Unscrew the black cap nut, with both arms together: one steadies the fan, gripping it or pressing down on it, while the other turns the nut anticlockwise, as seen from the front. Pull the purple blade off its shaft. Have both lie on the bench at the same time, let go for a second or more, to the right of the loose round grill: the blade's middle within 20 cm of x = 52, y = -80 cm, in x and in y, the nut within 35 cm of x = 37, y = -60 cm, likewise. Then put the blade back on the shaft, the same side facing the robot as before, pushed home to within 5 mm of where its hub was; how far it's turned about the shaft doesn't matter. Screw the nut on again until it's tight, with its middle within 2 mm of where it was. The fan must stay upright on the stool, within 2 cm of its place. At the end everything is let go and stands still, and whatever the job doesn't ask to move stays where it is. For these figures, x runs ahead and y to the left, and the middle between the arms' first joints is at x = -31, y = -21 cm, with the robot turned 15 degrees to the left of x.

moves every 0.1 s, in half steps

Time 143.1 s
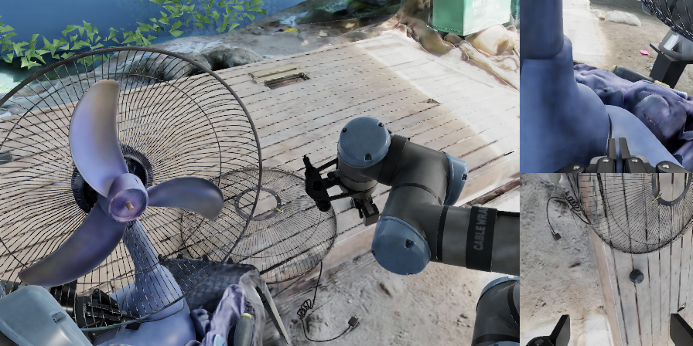C542 R551690434514587548468458585087 L442720377588547511524479405006

R436410408534484522500
R431406408534482526500
R423396398534480532500
R413388389534476537500
R411382384530474542500
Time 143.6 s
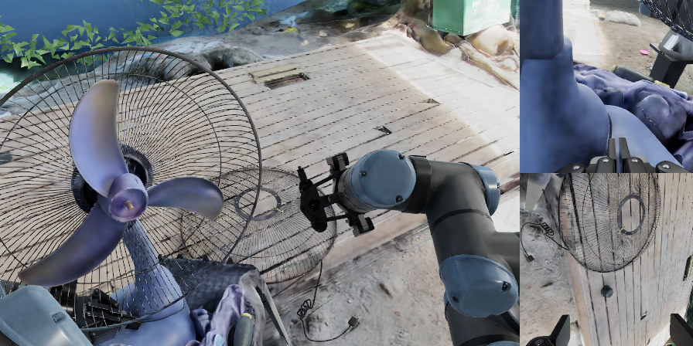C542 R539674417496575565467437571087 L442720377588547511524479405006

R431408410522480534500
R431406410519480537500
R430402406514478537500
R424392394513476541500
R424382385508476541500
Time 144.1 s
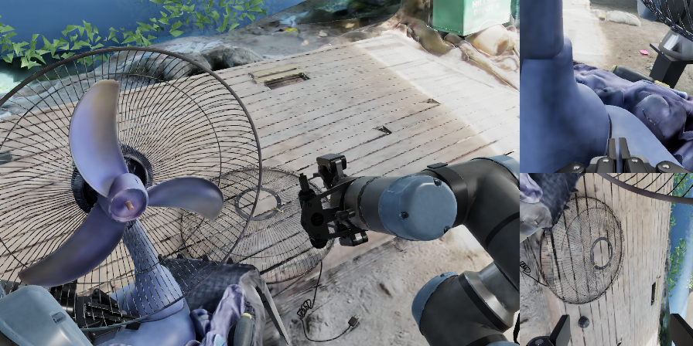C542 R527659403474566571474425560087 L442720377588547511524479405006

R426378380504476539500
R447404408502482529500
R459422425500486524500
R471438441499490517500
R481456459500494511500
